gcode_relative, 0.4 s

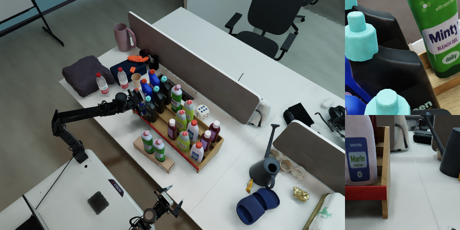R 249 -309 175, 100 -3 -3, -3 -100 2, 88. L 476 177 308, 94 -13 -31, -25 -89 -38, 57. Camera 46 -476 1364, 37 37 -85, 71 -70 1

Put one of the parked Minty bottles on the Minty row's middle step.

T2 G91 G1 X-52.1 Y-15.1 Z15.2 A0.7 B-1.8 C-0.8 S58.4
